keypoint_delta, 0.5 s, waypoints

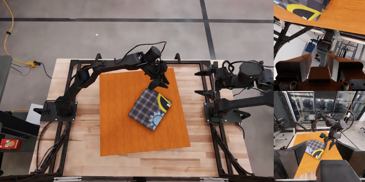R 261 650 330, -94 33 13, 13 0 99, 80. L 162 827 408, 75 47 -47, 32 36 88, 30. Camera 1024, 0 91 41, 100 0 0

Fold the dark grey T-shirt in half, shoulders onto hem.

R500500500 L308451421481538604514560584
